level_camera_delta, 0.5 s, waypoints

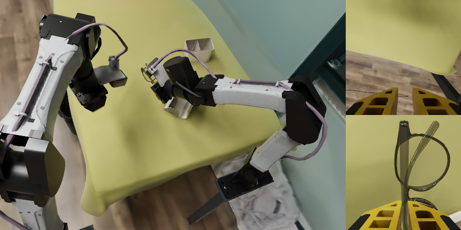R 66 645 556, -46 65 60, 61 -26 75, 4. L -110 558 391, 13 99 7, 61 -3 -79, 13. Camera 780, 16 82 55, 98 -19 0

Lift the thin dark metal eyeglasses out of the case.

R479491485489526545496 L500500500500500500499
